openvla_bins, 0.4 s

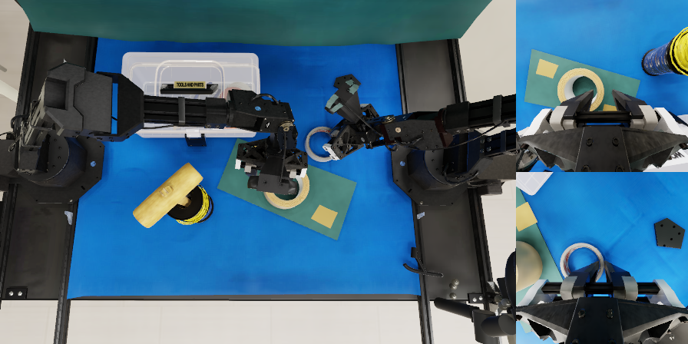R 198 -105 822, -36 -10 93, 67 -72 19, 10. L 19 19 734, -12 59 80, -99 -13 -5, 41. Camera 793, 4 -20 -98

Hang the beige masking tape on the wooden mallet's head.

128 128 128 128 128 128 0 128 128 129 128 128 129 166
